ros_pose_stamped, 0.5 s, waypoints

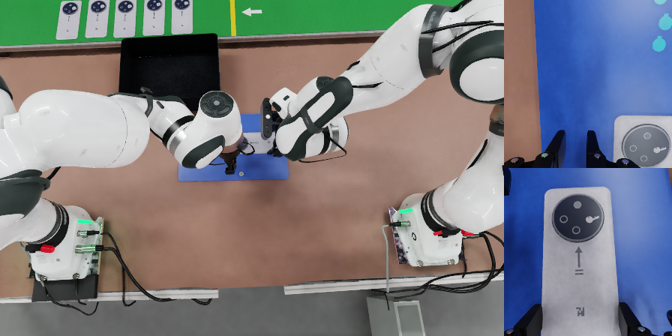R 258 -84 9, 1 35 -94, 100 -2 1, 73. L 181 39 46, -2 -4 -100, 100 -1 -2, 23. Camera -158 -8 1029, 31 -1 -95, -4 -100 0
right_pose: {position: {x: 0.2582, y: -0.0841, z: 0.0089}, orientation: {x: -0.701, y: -0.691, z: -0.130, w: 0.123}}
right_gripper: {position: 0.0735}
left_pose: {position: {x: 0.1811, y: 0.0386, z: 0.0458}, orientation: {x: 0.709, y: 0.705, z: -0.020, w: 0.006}}
left_gripper: {position: 0.0232}

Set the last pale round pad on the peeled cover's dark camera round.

right_pose: {position: {x: 0.2565, y: -0.0870, z: 0.0078}, orientation: {x: -0.700, y: -0.692, z: -0.127, w: 0.123}}
right_gripper: {position: 0.0602}
left_pose: {position: {x: 0.1585, y: 0.0158, z: 0.0434}, orientation: {x: 0.704, y: 0.710, z: -0.002, w: -0.003}}
left_gripper: {position: 0.0227}
